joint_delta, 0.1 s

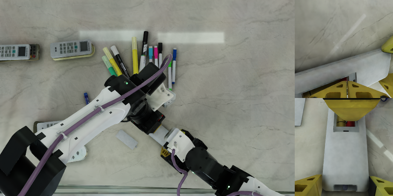R joints 56 84 13 30 3 4, 186 -58 13, 47 57 -67, 77 -64 0, 44. L joints -43 117 80 -50 24 -1, 235 -6 33, -25 -33 -91, -62 -67 41, 0. Camera 151 -1 847, 20 1 -98, 0 -100 -1

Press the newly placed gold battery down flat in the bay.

R500500500500500500490 L509486533421499499500
